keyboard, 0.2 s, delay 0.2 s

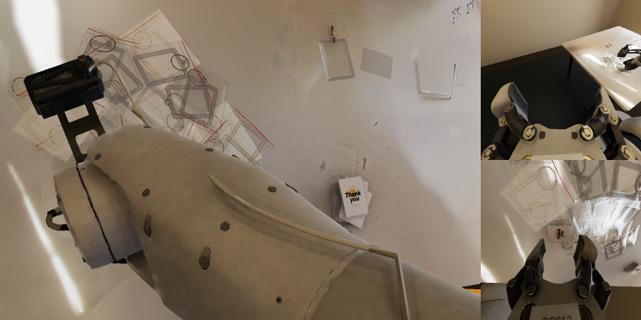R 85 664 128, 4 96 29, 89 -16 42, 57. L -435 402 30, 34 26 90, 94 -1 -35, 126. Camera 708, 34 92 20, 94 -35 0

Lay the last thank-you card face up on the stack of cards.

R> f6 w1 x1
